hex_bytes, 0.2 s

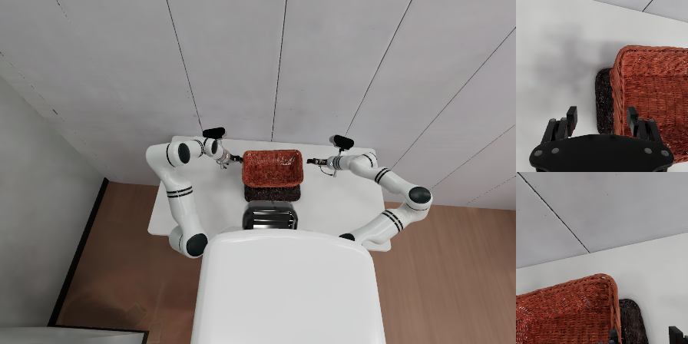R 281 1078 646, -32 82 48, 93 37 -2, 58. L -95 1087 656, 23 91 35, 97 -24 0, 58. Camera 1333, 1 87 48, 100 -2 0

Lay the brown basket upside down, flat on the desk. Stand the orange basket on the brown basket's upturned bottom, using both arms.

82A81E7EB80080080000181F7D07E0800800800002
